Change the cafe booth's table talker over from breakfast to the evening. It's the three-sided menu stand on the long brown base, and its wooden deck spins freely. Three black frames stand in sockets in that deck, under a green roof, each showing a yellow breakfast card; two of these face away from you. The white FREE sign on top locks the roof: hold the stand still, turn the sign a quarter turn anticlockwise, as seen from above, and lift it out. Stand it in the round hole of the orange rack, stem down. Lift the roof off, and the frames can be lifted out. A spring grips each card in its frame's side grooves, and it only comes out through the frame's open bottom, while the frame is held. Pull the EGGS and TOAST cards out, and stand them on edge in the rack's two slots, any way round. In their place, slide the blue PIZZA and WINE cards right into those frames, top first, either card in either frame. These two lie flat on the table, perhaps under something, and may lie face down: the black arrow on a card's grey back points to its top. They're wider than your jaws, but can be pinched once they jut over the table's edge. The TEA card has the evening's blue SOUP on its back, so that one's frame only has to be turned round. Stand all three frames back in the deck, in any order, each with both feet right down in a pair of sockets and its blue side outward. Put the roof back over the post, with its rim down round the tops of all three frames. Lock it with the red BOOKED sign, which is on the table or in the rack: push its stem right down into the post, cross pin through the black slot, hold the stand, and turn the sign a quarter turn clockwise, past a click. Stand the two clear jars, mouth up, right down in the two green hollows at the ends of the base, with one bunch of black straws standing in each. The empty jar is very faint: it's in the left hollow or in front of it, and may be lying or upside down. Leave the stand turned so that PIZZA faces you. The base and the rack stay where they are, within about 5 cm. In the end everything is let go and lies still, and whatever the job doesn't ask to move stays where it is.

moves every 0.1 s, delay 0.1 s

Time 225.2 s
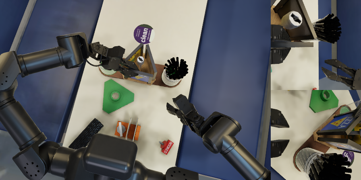C580 R545782282468585542580500560029e609706189 L504769317570569482475500403014e387698291

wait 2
L500501500500500501520
L500501500500500501520
L500499500500500500516
L500498501500500499506
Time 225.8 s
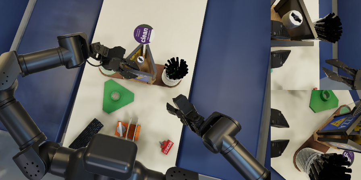C580 R545782282468585542580500560029e609706189 L504770316569570481474500403031e388698291

hold
hold
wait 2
L492482502
L485464504
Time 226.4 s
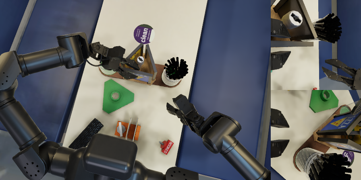C580 R545782282468585542580500560029e609706189 L502768316569569481474499403032e387696290

L498461490501497501540
L513469473501494502540
L513489462501494503533
L507504463501493504514
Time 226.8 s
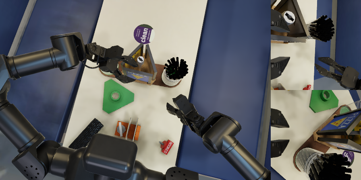C580 R545782282468585542580500560029e609706189 L503757311569571486481499402065e384691287

L504512463500493504505
L497516469501495503500
L489522473501495503500
L485526475499494503500
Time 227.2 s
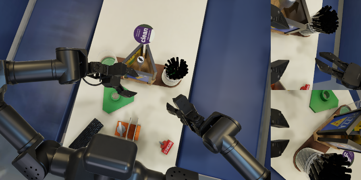C580 R545782282468585542580500560029e609706189 L502764298567574495493500400074e381691285

L490518481499497502500e491511498
L488519485499497502500e490513497
L486522485500496502500
L482528481500495503500
